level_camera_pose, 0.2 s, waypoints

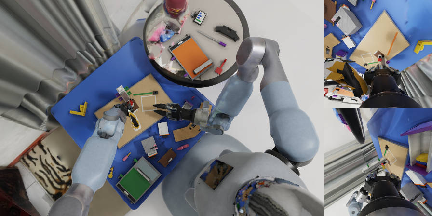R -26 1183 182, -95 21 22, 6 85 -52, 39. L -157 1190 204, 10 88 46, -98 1 19, 14. Camera 1304, 0 99 15, 100 0 0
R494796296405521522506585448039 L461798301510588546402501519014

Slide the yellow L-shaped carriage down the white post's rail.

R501791303405522523506585447039 L459789297505588547401500511033
